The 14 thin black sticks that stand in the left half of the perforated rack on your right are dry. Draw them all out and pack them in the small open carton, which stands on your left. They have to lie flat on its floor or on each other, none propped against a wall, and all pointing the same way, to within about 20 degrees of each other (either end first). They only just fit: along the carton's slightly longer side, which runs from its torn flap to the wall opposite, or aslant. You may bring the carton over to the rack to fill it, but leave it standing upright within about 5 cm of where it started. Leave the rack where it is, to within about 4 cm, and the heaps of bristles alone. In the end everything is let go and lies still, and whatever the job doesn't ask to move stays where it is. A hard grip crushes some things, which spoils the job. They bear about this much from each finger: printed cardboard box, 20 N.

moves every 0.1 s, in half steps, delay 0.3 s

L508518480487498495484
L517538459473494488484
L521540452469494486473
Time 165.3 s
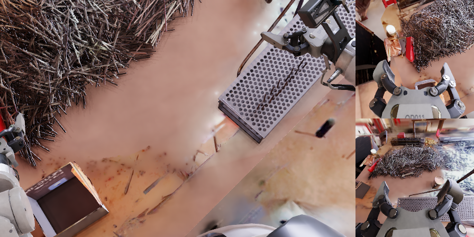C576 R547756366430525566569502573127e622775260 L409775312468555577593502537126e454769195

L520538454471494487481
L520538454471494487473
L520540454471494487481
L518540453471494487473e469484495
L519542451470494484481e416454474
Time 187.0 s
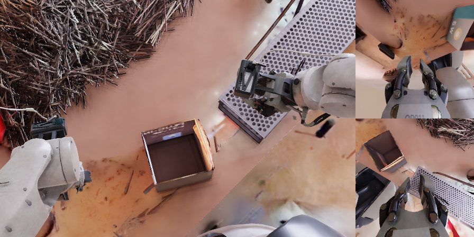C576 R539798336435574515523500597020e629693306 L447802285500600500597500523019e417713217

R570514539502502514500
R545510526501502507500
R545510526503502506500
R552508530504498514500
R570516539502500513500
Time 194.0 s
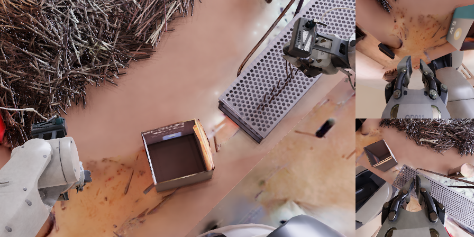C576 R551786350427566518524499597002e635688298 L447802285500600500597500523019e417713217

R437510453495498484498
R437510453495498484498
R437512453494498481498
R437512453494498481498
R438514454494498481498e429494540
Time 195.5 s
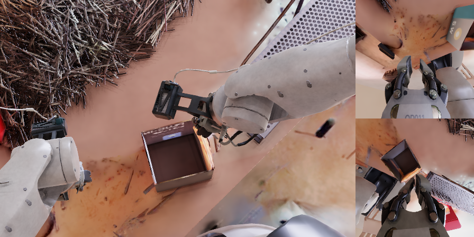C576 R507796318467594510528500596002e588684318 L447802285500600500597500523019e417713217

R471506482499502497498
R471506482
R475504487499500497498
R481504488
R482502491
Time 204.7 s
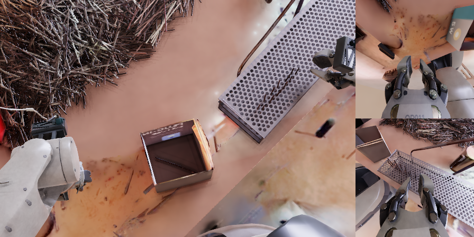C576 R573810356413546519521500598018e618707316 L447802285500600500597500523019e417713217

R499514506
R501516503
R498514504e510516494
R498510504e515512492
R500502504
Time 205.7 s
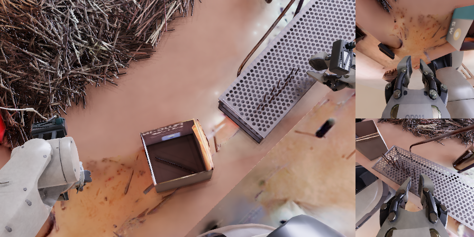C576 R573816357413546518521500598018e621715315 L447802285500600500597500523019e417713217

R458524507
R463522506
R480514503500500500482
R493506501502500501482
R500502500502500501492
hold
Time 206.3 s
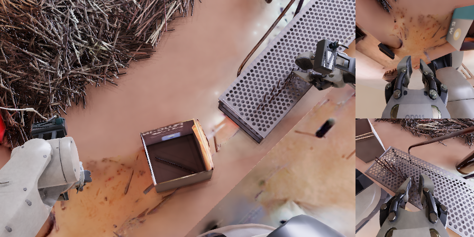C576 R565820359413546519521500598008e617718317 L447802285500600500597500523019e417713217

hold
hold
R501478498
R501454498
R498420504
R498400504
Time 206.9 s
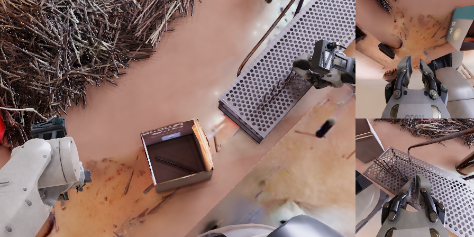C576 R565819358413546519521500598002e618715316 L447802285500600500597500523019e417713217

R497392505e548418460
R497392505e540420458
R492390503501502503498
R488392498501500498498
R467432481499500488498
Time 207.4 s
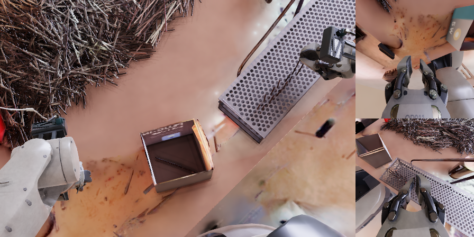C576 R565798358413546518521500598002e623698311 L447802285500600500597500523019e417713217

R450472467496502482498
R444490457494500481498e476450485
R443498459496500482498e480462487
R435502459496502482498
R433508456496500482498
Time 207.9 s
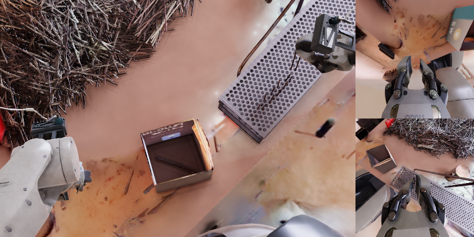C576 R557785353420557518522500597002e618679306 L447802285500600500597500523019e417713217

R434510454494498481498
R437512453494500481498
R436510455494500481498e466486505
R435510452494498481498e465490506
R431508455496498482498
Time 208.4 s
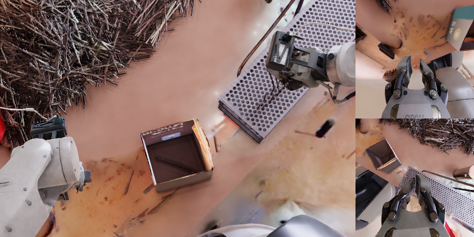C576 R542787344432571518526500597002e609672306 L447802285500600500597500523019e417713217

R434510454494500481498
R434512454494500481498
R434512454494498481498
R435512452494498481498e444506511
R435510457494498481498e444510511
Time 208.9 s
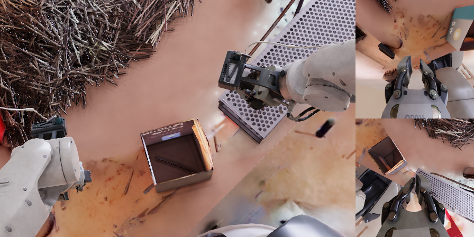C576 R528791333447583516528500596002e596669307 L447802285500600500597500523019e417713217

R431508459495500484498
R432508462497500485498
R432510458496498486498
R433510460497498492498
R438510463498500495498e452522506
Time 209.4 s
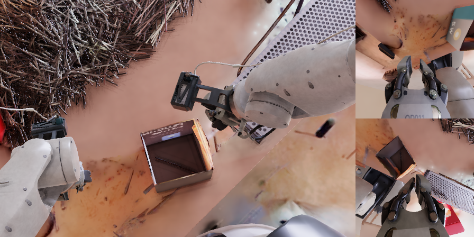C576 R513794322463592511530500595002e581670309 L447802285500600500597500523019e417713217

R459506474e472518506
R464504479499498497498
R468504483
R466502482498500499498
R473504486
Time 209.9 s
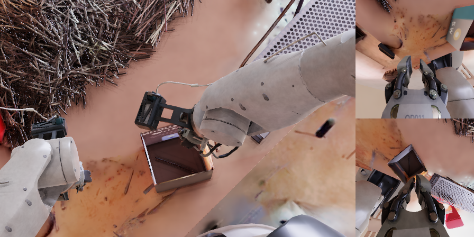C576 R501797314469595510530500596002e569674310 L447802285500600500597500523019e417713217

R478502491499500497498
R482500491
R481500492
R484500492
R486500493
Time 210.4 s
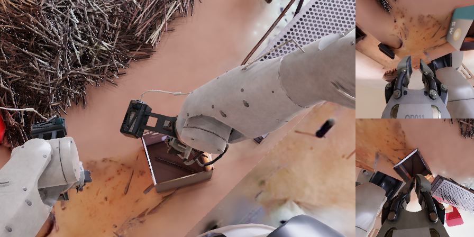C576 R496798310472596509530500596002e563676309 L447802285500600500597500523019e417713217

R485500494
R488500496
R494498499
R497498501
R497498501
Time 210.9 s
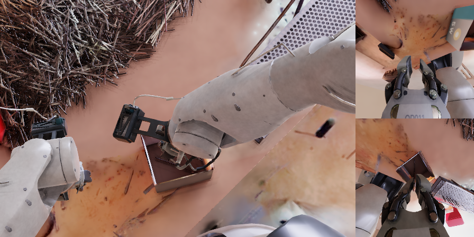C576 R493799309472595508530500596002e560677309 L447802285500600500597500523019e417713217

R497498501
R497498501
R497498501
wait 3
R499530502499500497498
R500560500
R503568499
R505570498500500496498
R503572499
R504568497497500496498
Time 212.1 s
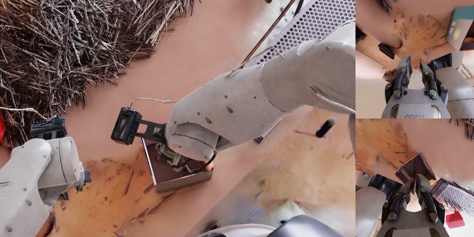C576 R492807309472596508530501596002e556683310 L447802285500600500597500523019e417713217

R503570499
R500574500
R503564499
R500558500501498503498
R494556503503498506498e477542492
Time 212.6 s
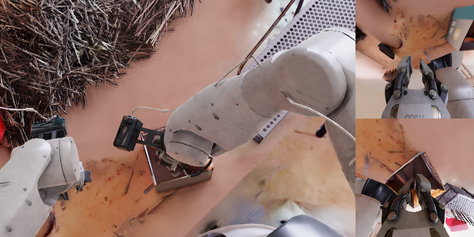C576 R492824309474596508530500595002e550695312 L447802285500600500597500523019e417713217

R496558500503500508498e473542491
R498556499503500508498
R505558498502500505498
R502556496501498507498
R504536497501498503514
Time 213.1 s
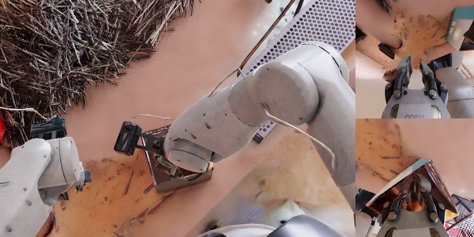C576 R489837310467594510530500595003e544706310 L447802285500600500597500523019e417713217

R511514506504496497510
R506502505503500499507
hold
hold
hold
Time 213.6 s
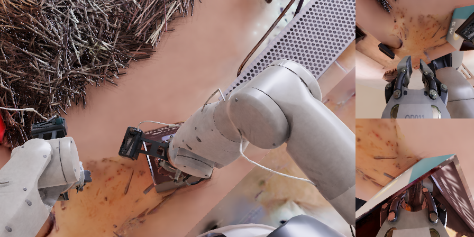C576 R489844310464593511530500595012e537709305 L447802285500600500597500523019e417713217

R504458497
R506414497
R505388498
R510386498501500503500e546400506
R513384498502500505506e558402506
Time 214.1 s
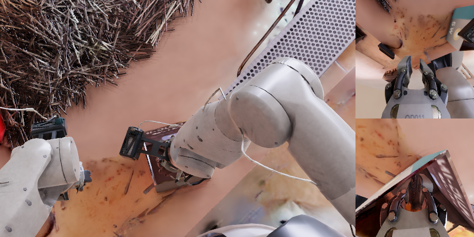C576 R490836309464593511529500596012e539702304 L447802285500600500597500523019e417713217

R511382497501500507506
R506428497
R500474500
hold
hold
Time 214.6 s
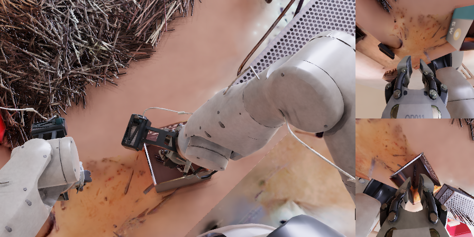C576 R492810309461591512529500596017e548682304 L447802285500600500597500523019e417713217

hold
R525496513502498505500
R550490529504498514500
R570492539504500514500
R547496522502502505500
R544496523503502506500
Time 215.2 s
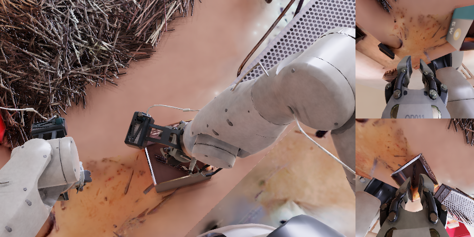C576 R496809311456589512528500596017e552679305 L447802285500600500597500523019e417713217

R551490531504498514500e555498524
R570494539504500514500e568500529
R544496523503502508500
R545498521502502505500
R552496530502498513500
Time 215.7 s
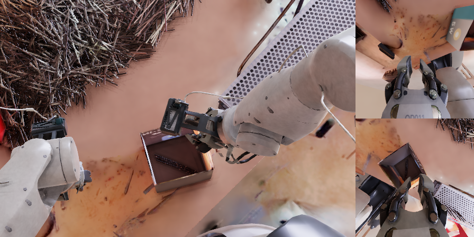C576 R509807319446583515526500596017e563677310 L447802285500600500597500523019e417713217

R570498539504500514500
R548502525503502506500
R546502524502502505500e544508512
R553498528502498513500e560514515
R569500541504502514500
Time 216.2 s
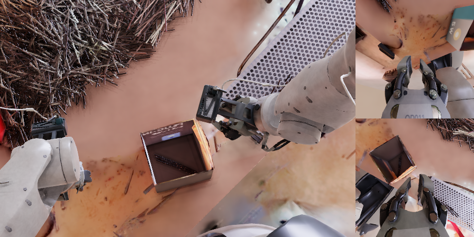C576 R522806325440578516526500596017e575679314 L447802285500600500597500523019e417713217

R544502528503502506500
R544502528503500506500
R554498531504498514500
R573504541504502514500e565526509
R548506525503502506500e545516505
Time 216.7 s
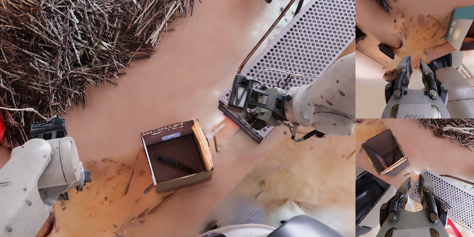C576 R532805330431571516523501597017e585681316 L447802285500600500597500523019e417713217

R544502528503502506500
R554498531502498513500
R572504540504500514500
R547504527503500506500
R546504524503500506500e542520497
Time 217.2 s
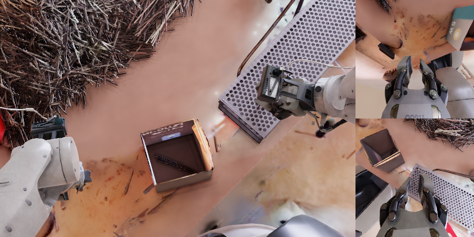C576 R545805338424562517523501597017e596686318 L447802285500600500597500523019e417713217

R554500531502498513500e556528496
R571500542504502514500
R544502528503502506500
R544510523503500506500
R549510528503498511500
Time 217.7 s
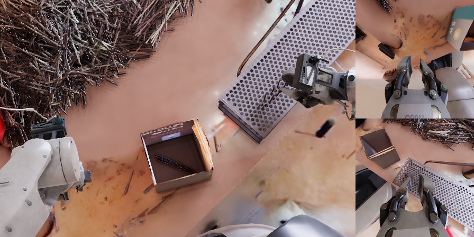C576 R559804345417553518522501598017e607693318 L447802285500600500597500523019e417713217

R558516532503500511500
R537510524503498508500e536536492
R516522513e529532493
R502528510
R498528504
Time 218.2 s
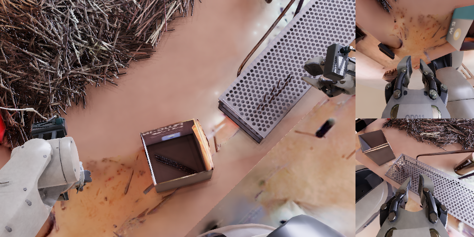C576 R570807350413547518521501598017e614701317 L447802285500600500597500523019e417713217

R499524502
R499520502e517522493
R499518502e523520491
R499512506
R498514504
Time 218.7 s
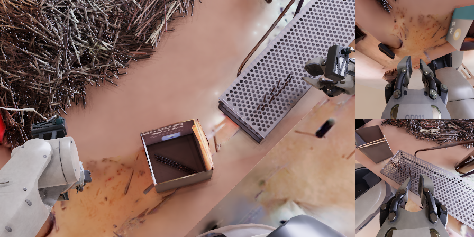C576 R569813352413546518520501598017e617708317 L447802285500600500597500523019e417713217

R499516502502500501500
R501510503e515516492
R501504503e515508492
hold
hold
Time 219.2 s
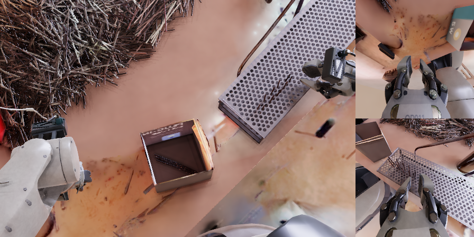C576 R569816352413546518520500598017e619711316 L447802285500600500597500523019e417713217

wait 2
R484512505
R467524507
R463526506
R469524504
R483514502500500500482
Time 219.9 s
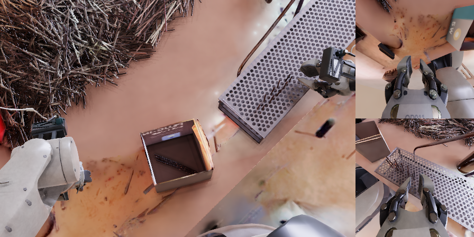C576 R566818354413545519521500598017e620714316 L447802285500600500597500523019e417713217

R494504499500500500482
R500502500500500500493
hold
hold
hold
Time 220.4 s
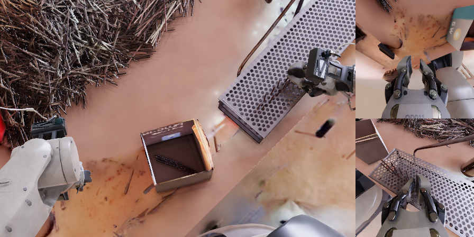C576 R562821354413545519521500598002e617715317 L447802285500600500597500523019e417713217

R501474498
R501448498
R499414502e555430468
R497396501e558418458
R495384504
R496386503
R488392496499500497498
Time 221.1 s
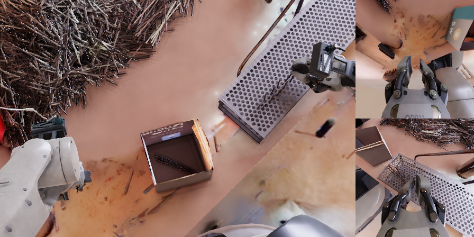C576 R562807354413546518521500598002e622704313 L447802285500600500597500523019e417713217

R478398486499502493498
R459442471498502486498e482420470
R446486460495500479498e481448481
R436500455492500480498
R454496471497500489498
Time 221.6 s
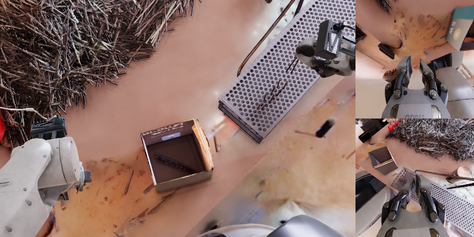C576 R558784352417552520523499597002e621682306 L447802285500600500597500523019e417713217

R454502467498498487498
R449512464496502482498
R432512453494500481498
R455508465496498486498
R455506465496496486498e480494503
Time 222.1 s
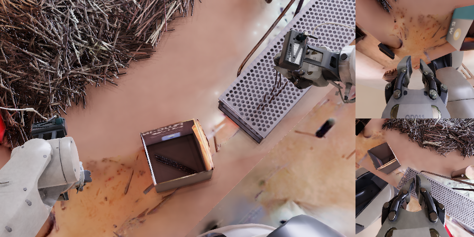C576 R546785344427565519525499597002e614673305 L447802285500600500597500523019e417713217

R449512464494500481498e472494506
R432510453494500481498
R452508466495498488498
R453508464495498488498
R449512464494502481498
